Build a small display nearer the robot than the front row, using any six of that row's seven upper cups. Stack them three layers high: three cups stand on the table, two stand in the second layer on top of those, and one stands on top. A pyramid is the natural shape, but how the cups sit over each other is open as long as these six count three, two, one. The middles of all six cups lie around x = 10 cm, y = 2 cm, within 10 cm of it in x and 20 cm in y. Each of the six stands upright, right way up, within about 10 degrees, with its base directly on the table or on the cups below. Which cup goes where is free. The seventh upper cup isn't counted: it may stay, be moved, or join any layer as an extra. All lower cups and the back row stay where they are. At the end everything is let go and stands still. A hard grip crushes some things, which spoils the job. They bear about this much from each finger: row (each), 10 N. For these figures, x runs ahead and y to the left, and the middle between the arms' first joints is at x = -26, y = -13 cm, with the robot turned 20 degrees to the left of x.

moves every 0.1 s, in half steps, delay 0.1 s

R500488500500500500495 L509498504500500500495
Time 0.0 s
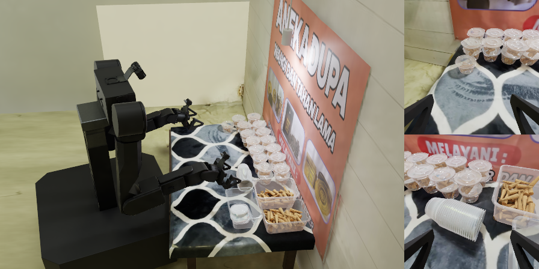C534 R532789597585540535538500408099e425782542 L492782703587534535537502407099e376782670

R500474500500500500495 L523492507500502500495
R511438505498496499495 L551490518499504502495
R521408511497494501495 L574482530499508502495
R573406534488480514495 L601474543501516509495
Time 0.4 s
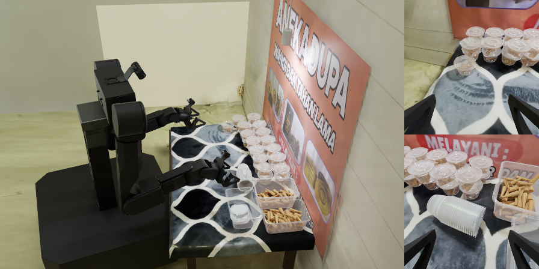C534 R532786598581547534539500408093e430781543 L497782705587536533535502406092e381781673

R612426548475466531495 L611478551500522517495
R641450546469466533500 L624476557499528519495
R633484545470468537500 L624482557499532523500
R605522538471470540500 L615494557498532525500
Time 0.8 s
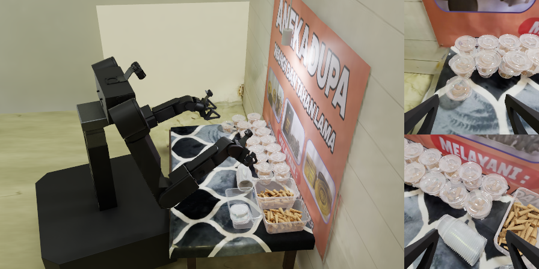C534 R551772609559569542560497420087e464774547 L519777713588546515516502401085e403774690

R595534526472476536500 L607500556498530527500
R567540510481486525500 L590512549498526527500
R542548502487494516500 L577516544497524524500
R514554493491498511500e520478487 L546536531496514520500
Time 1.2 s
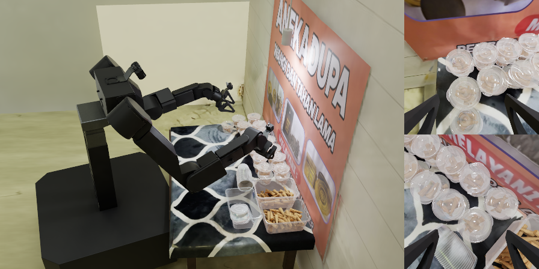C534 R566776616538584539573499431087e488760553 L540774721581558494491502400084e425758707

R507540488495500507500e512486481 L522548526497504514500
R509510484 L502550512498502510500
R510498487 L494544509501500509500
R508494490 L498514504
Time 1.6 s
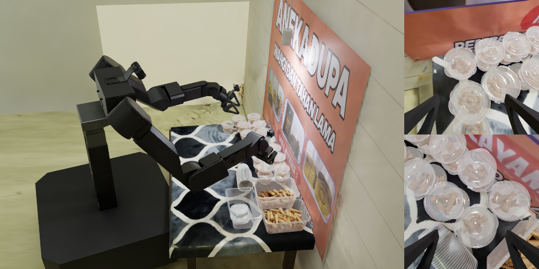C534 R566783616534587536574500432087e489758552 L545781724577563489487499401084e433749711

R508496490 L499506502
R508496490
R508496490
R507494492
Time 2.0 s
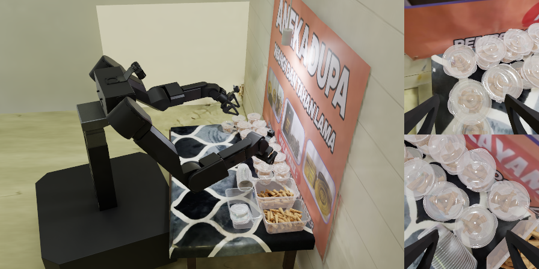C534 R567783616534587536573500432087e490758551 L545782724577563489487499401084e433749711

R503496497
hold
L501496503
L501496503
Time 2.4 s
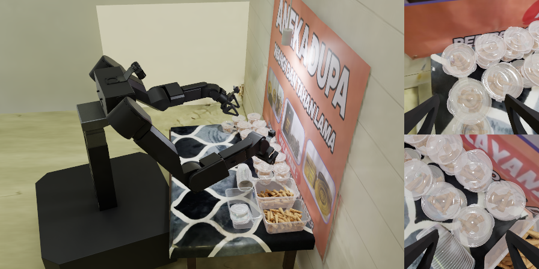C534 R568782615534587536573500432087e490758551 L545783724576564489486499401084e433749711

L501494503
L501496503
L501496503
hold
hold
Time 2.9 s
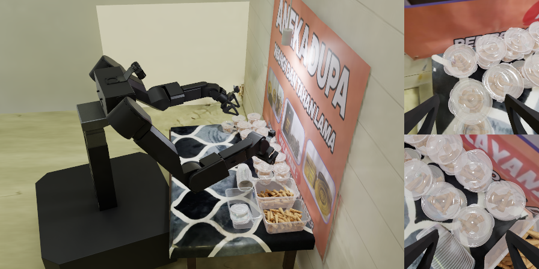C534 R568782615534587536573500432087e490758551 L545782724576564489487500401084e433748711

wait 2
R500504500 L501506498
R500510500 L500510500
R501522498 L500520500
R501532498 L502528501
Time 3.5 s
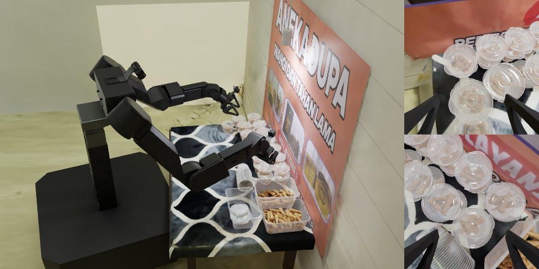C534 R568782616535586537573500432087e490758551 L545783724576564490486500401084e434748711

R500536496 L503532499
R500538496 L502532496
R498534495 L503526493
R495530496 L503520493
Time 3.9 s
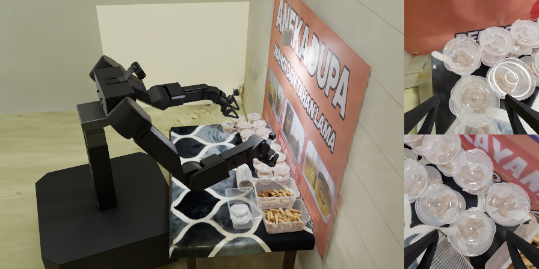C534 R569786616535586538573500432087e490758551 L545788726576564490487500401084e434747711

R495522496 L504510491
R493518497 L506502490
R493516497 L507500488
R493514497 L507500488
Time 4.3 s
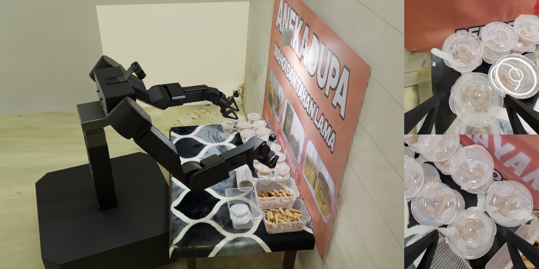C534 R569788616535586538573500432087e490758551 L545790726576564490487500401084e435747711

R493514497 L505502487
R493514497 L505502487
R494510500 L505502487
R497506501 L503502493
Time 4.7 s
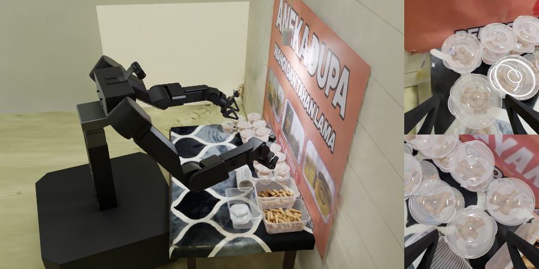C534 R569789615535586537573500432087e490758551 L545790726576564490487500401084e435747711

hold
hold
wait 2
L499506497
L497510497
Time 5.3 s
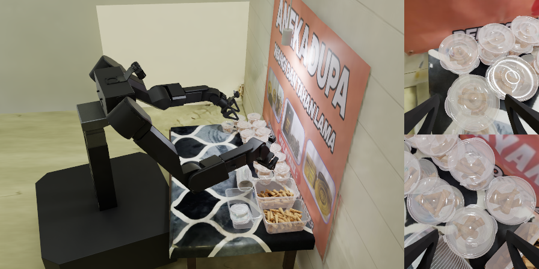C534 R569790615534587536573500432087e489758551 L545790725576564490487500401084e435747711

L494520493
L492528493
L494532493
L494538493
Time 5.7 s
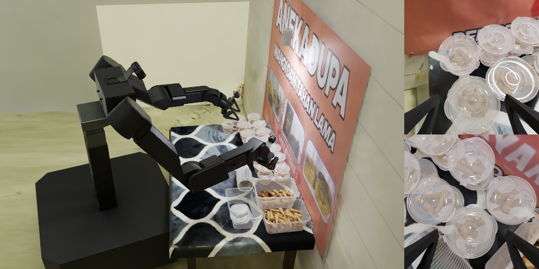C534 R569790615534587536573500432087e489758551 L546791725577563490486501401084e436747711

L497532497498500504495
L501524498498500504495
L504514502499498502495
L506502500500500500495
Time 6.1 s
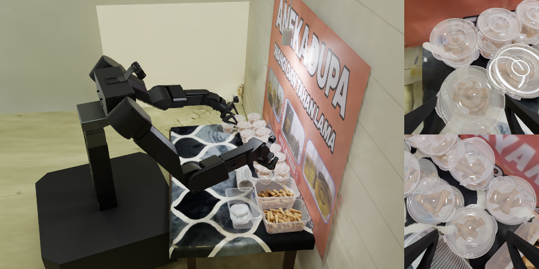C534 R569790615534587536573500432087e489758551 L545797724576564490487500401079e437747710

L503500497500500500495
L502502501500500500495
L501500498498500499495
L501502498499500502495
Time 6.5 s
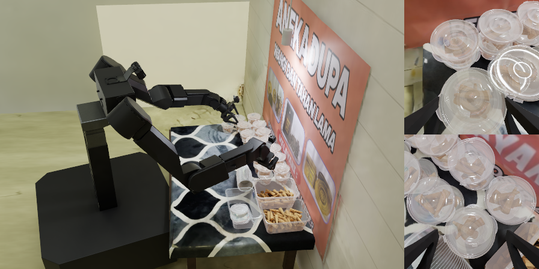C534 R569790615534587536573500432087e489758551 L545798725576564490487500401071e438746710

L503498497498500499495
L503498497499500497495
L501498498500500500495
L500500500500500500495
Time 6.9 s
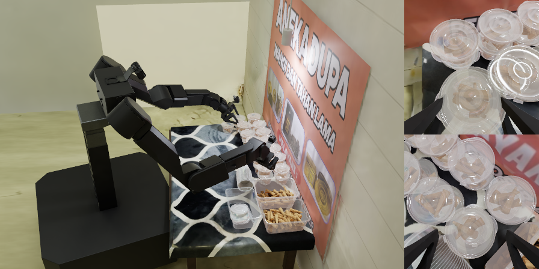C534 R569790615534587536573500432087e489758551 L545798724576564490487500401063e438746710

L500498500499500497495
L500500500500500500495
L500500500500500500495
L500500500500500500509
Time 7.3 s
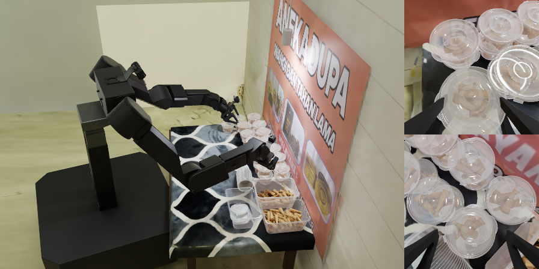C534 R569790615534587536573500432087e489758551 L546798724576564490487500401061e438746710

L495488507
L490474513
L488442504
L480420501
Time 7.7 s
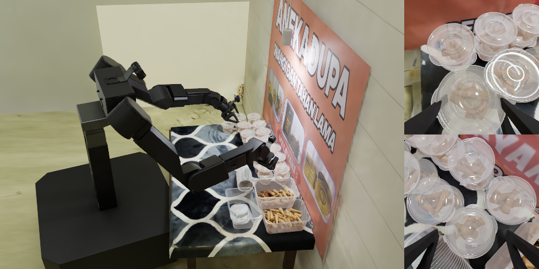C534 R569790615534587536573500432087e489758551 L545794723574566488485499401061e436747710

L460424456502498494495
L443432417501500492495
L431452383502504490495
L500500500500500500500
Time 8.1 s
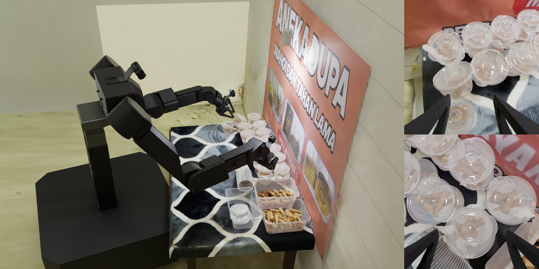C534 R569790615534587536573500432087e489758551 L536784714573568490488499401055e426758706

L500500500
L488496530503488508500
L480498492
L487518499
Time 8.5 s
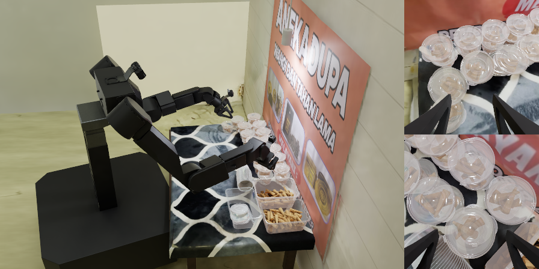C534 R569790615534587536573500432087e489758551 L535782711574567491488499401053e423761704

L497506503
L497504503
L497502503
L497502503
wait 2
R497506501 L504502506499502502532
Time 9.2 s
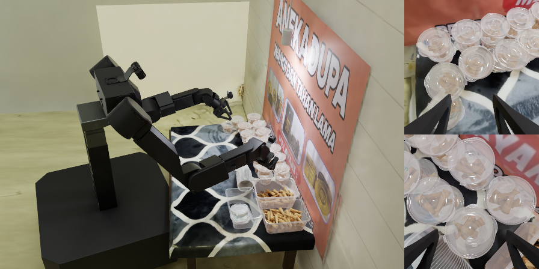C534 R569790615534587536573500432087e489758551 L534783711573567491488499401053e423762703

R494514500 L510500513499502502532
R490524498 L528498533501504503519
R487528499 L544488550501508503500
R491528501 L545496564503510508500
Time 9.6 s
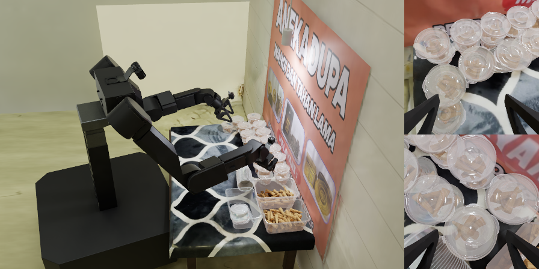C534 R568792615535586537573499432087e489759550 L537784712573568487484499401084e426758705

R497526503 L538516565503510510500
R500524504499500502495 L516544545500504511500
R500520506499500502495 L498556527500498511500
R501510509500500500495 L489548511499500508500
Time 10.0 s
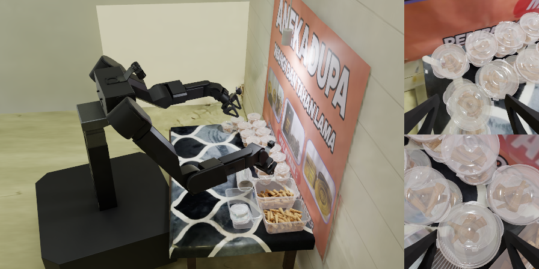C534 R568797614535587536573499431083e488759550 L545784721571569484478501402084e437745711

R500504511502498501495 L490534504500500506500
R499500513502498501495 L496514505
R499498513502500501495 L499504502
R498496514502498501495
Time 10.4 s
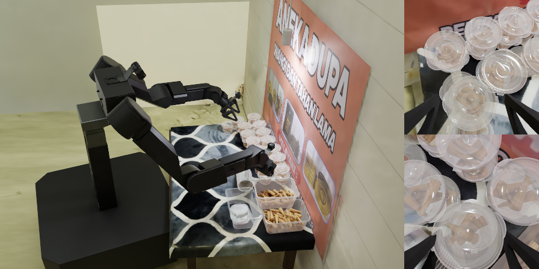C534 R568799614534587535573499431076e488759550 L544790721569570484478500403084e437745711

R498496514502498501495 L498504504
R498494514503498499495 L498504504
R501490513503498499495
R501492507501500498495
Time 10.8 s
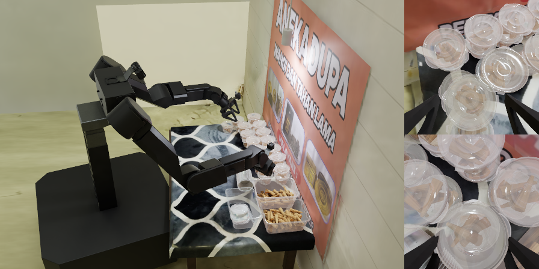C534 R568799614534587536573500432069e488760551 L544791721569571484478499403084e437745711

R504492506501500498495
R502494505501498498495
R501494503500500500495 L501496503
R500496500500500500495 L502496501
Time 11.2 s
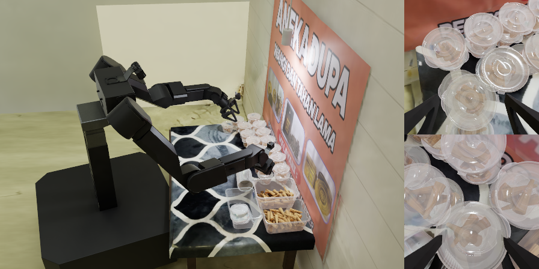C534 R568798615534587536573499432063e488759551 L544791721568571484477499403084e437745711

R500500500500500500495 L501496503
R500502500500500500495
R500500500500500500509
hold
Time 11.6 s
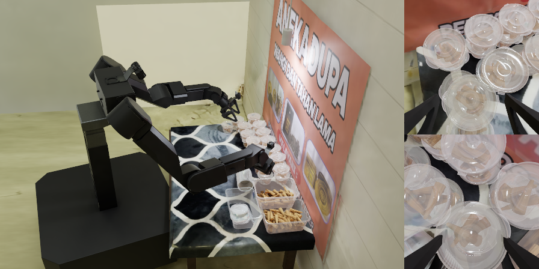C534 R568798615534587536573499432062e488759551 L544790721569571484477500403084e437745711

hold
R507488494
R515474491
R503440497
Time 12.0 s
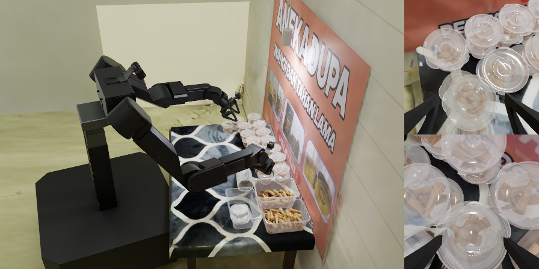C534 R568798615533587536574500432063e488759551 L544790721569571484477500403084e437745711

R488414502
R441414528505498493500
R399434547504496495500
R360472568505490498500
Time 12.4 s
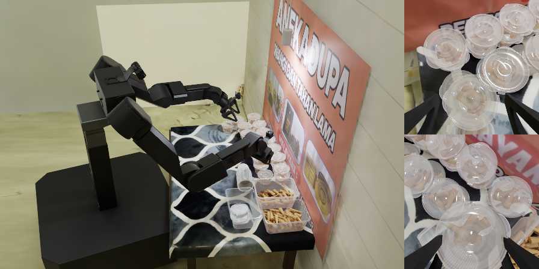C534 R562783617534588534572499431063e487761552 L544790721569571484478500403084e437745711

R356488573505490498500
R362494565502492496500e438542509
R363498566502492496500e443536507
R362514558499490497500
